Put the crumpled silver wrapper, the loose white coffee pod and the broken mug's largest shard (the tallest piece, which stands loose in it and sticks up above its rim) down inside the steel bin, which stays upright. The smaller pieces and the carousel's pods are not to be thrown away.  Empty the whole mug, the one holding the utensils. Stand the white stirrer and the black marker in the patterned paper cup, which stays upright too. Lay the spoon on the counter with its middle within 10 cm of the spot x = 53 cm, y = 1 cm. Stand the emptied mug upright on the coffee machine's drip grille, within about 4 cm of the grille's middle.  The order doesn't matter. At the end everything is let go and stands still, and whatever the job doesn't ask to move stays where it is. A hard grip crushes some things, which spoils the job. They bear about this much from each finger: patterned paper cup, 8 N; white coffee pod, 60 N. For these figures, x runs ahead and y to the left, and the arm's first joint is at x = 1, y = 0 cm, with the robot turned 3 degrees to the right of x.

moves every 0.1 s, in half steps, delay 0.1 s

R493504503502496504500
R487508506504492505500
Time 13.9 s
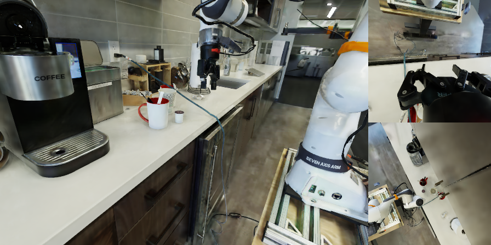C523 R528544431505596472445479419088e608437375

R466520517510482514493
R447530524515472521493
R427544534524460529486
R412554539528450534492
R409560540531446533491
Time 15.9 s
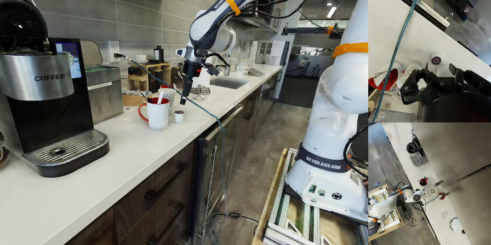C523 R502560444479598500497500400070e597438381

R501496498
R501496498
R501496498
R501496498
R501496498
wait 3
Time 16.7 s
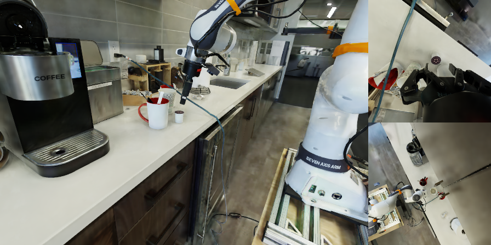C523 R502560444479598500497500400070e597438381

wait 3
R500512500
R497522501
R492548502
R485572505
R480588509
R478596512
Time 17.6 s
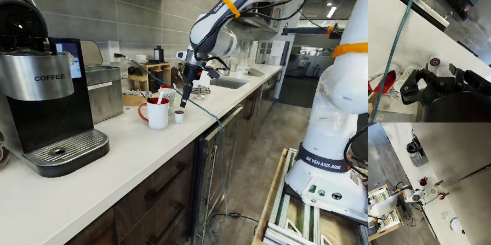C523 R502564443478598500497499400070e595438382

R480582513
R480564513
R483540513
R483522513
R483512513503498499460
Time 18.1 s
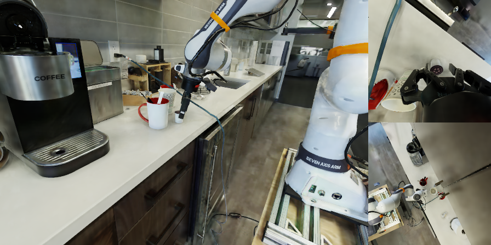C523 R501576443479598500497499400070e587441386

R483508513503498499460
R484508514501498498460
R487508513501498498460
R491510511501498498460
R496508507501500498461
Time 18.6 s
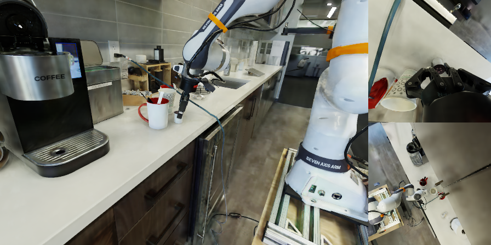C523 R499576444479598500498500400038e585441387

R501508503499500497463
R506508499498500499463
R507494497498500499463
R507480497
R507438500
R506396501500502500490
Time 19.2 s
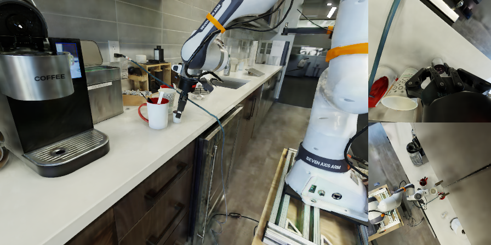C523 R498576445479598501498500400037e585442387

R497350512503512507490
R490318520504520512490
R466310517506526518490
R445316513506530520490
R416336502505530522490
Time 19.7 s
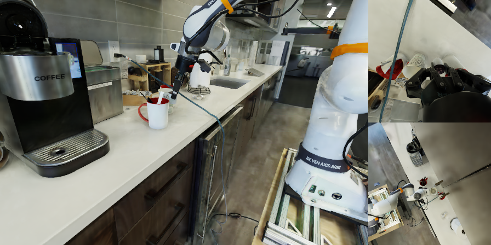C523 R491552449472596507491504401037e593439383

R394356493503530521490
R373378484502530520490
R360390486503528518490
R347406489503528518490
R335420496503528518490
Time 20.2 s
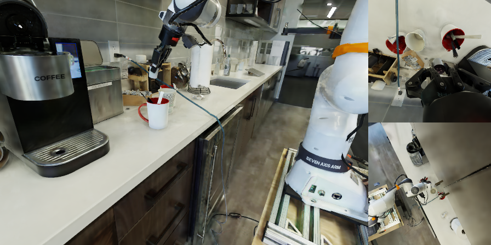C523 R469527448459590516474505404037e593439381

R324434499503526521490
R316442503503526521490
R313458506502524523490
R310466509502522523490
R329480514503520518490
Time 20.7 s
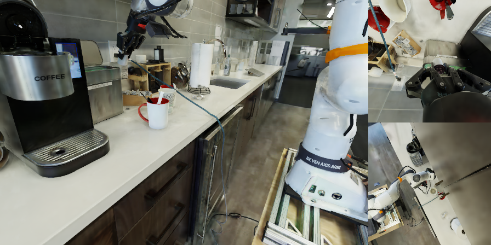C523 R441517445452585523462504408037e579443385

R348488516502516515490
R387488519501514513490
R419486520502512508490
R454480521503510507490
R478476517502508504490
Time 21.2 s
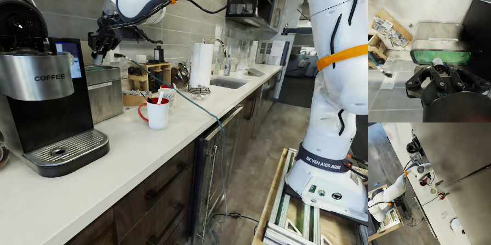C523 R415518445446580527455500411037e561454389

R493476512502506501490
R501476510502506501490
R505478508
R507480507
R508484505
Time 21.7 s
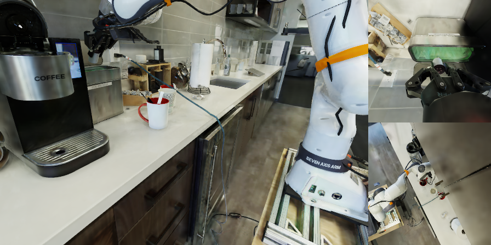C523 R412517447445579528454500411037e558456390

R509490501
R510494499
R509496496
R508498498
R508498498
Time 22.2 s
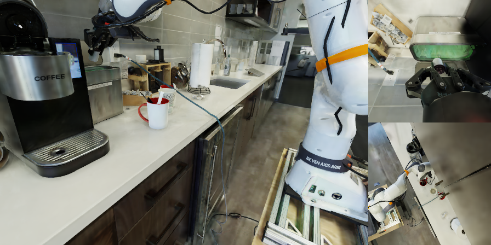C523 R412515447446579529453500412037e558456390

R506500499
R506500499
R504502498
R504502498
R504504498
R504504498
R504502498
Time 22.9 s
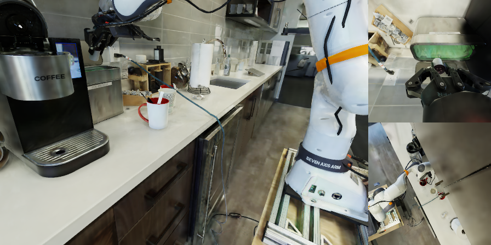C523 R413515447446579529452500412037e559456390

hold
hold
hold
hold
hold
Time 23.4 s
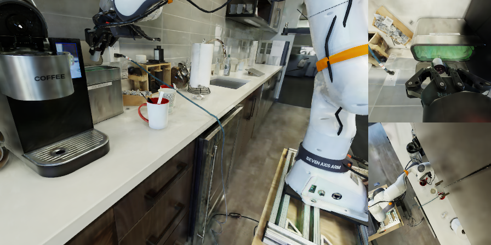C523 R413515447446579529452500412037e559456389

hold
R492510497500498500490
R487520494498496499490
R479546496495494492490
R471568498493494489490
R462588504490494482490
R453594511487496480490
R447594517485496479490
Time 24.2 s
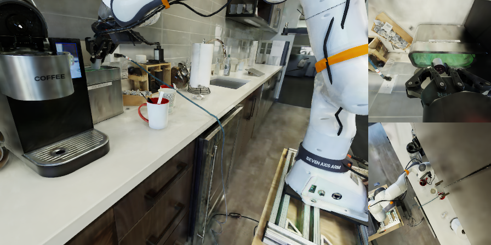C523 R414524446452584527453502412037e556459390

R443592519486496482490
R441592522485496483490
R440592524485498483490
R441588522487498487490
R441582522489498491490
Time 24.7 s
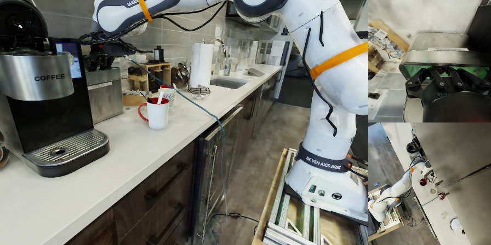C523 R410541447465591521454503411037e546471394

R448566519490496496490
R455550515491496499490
R465530511492496502523
R473516509492498502523
R480508506493498503523
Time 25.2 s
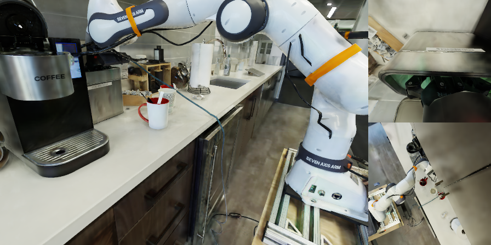C523 R405550449470593520454503411037e538484397

R482506506493498503516
R486508503493496503508
R486512503492496502500
R485494505495498504500
R483472508497498508500
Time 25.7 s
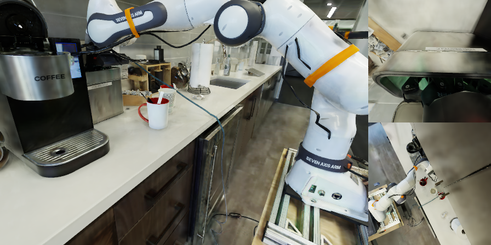C523 R404552449470594517454502411060e537487397

R491428504503500514500
R499394494507500519500
R509366489512500526500
R522350483514500530500
R536358480515500528500
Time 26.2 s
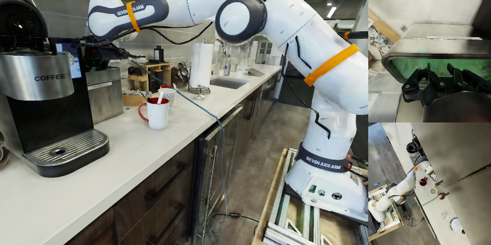C523 R401542451461590519455499411060e539484398

R547372477516502527500
R565408491513502520500
R579438502510504514500
R610468528507504507505
R636484550505504503505
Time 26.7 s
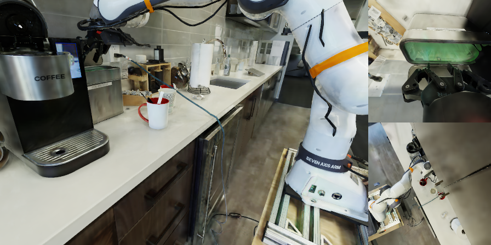C523 R403524449449583523456498410060e548468394

R662492568504502500508
R679496576502500497500
R685498578500496496508
R684500575500494493500
R677504575498494492507
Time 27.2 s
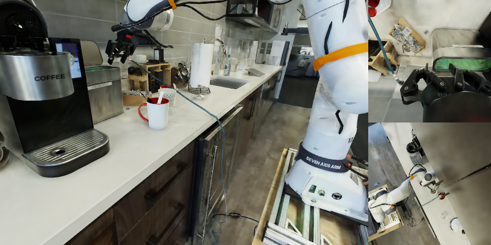C523 R429527467453585524455501411071e562456396

R670508575499494490500
R663514578499492487507
R659518578496492483500
R654522582494492482507
R652522585493492481500
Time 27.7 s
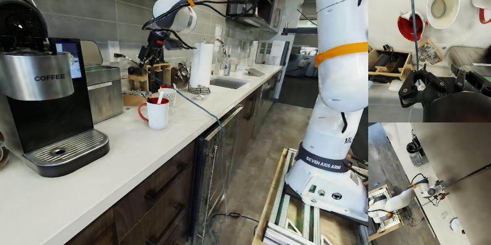C523 R457533486460590520459502409080e573450400

R647526589494490480507
R644530594494490480500
R636536599494490480500
R628540605494490480500
R623548609492490479500
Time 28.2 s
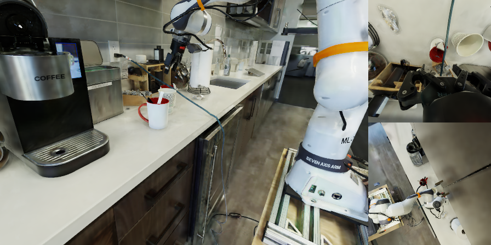C523 R486541503473596513465503406088e577451406

R618552614493492477500
R617558615493492477500
R617562615494490475500
R616564612494490475500
R615564610496490476500
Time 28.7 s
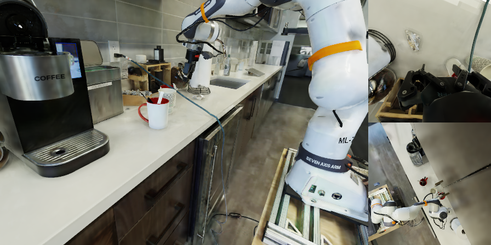C523 R509554521486599503471499404088e577459418

R600556597497492479500
R587546587498492480500
R562528567501494484500
R543512553503496488500
R523498538505498492500
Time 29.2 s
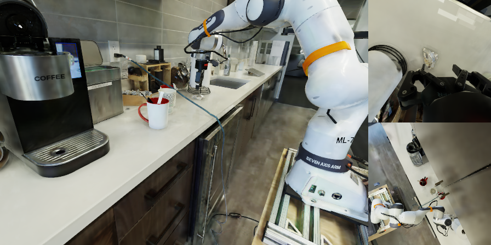C523 R526567534497600497476497403088e576470429

R514486527506500494500
R511482521506500494500
R510480518506500494500
R511480516506500494500
R511482516506500494500
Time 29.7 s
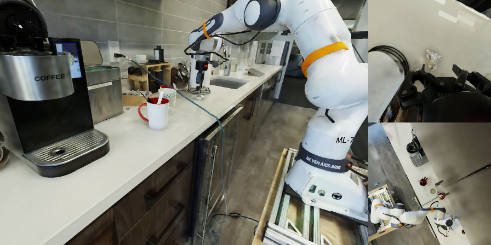C523 R527568536498600497477497403088e576473431

R510486514505502496500
R507492507
R503496502
hold
hold
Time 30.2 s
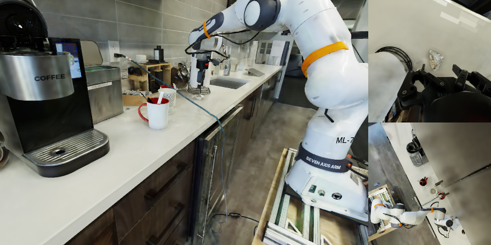C523 R529566538500600499477499403088e576473431

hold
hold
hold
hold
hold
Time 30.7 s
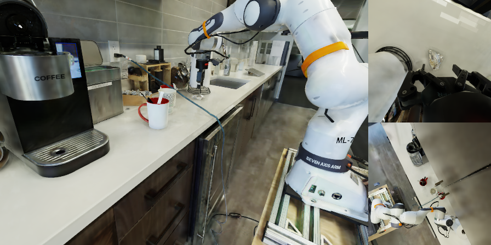C523 R529566538500600500477500403088e575473431

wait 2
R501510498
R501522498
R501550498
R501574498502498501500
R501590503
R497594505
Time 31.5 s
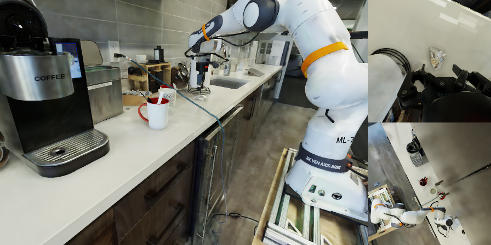C523 R529570537501600499476499403088e575474431

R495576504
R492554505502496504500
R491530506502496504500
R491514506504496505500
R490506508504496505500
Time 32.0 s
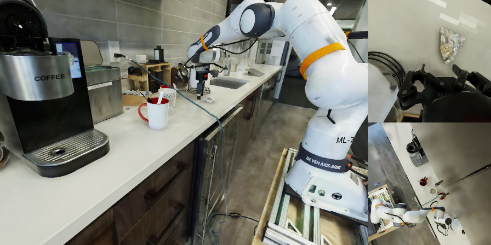C523 R530583537502600498476499403088e574478433

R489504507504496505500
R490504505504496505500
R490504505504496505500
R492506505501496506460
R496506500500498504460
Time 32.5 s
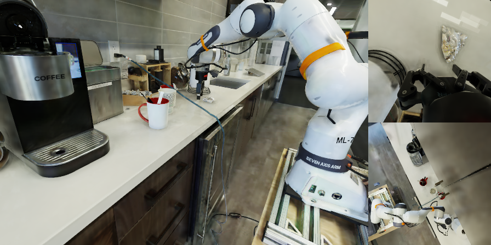C523 R530583538502600500477500403086e574478433

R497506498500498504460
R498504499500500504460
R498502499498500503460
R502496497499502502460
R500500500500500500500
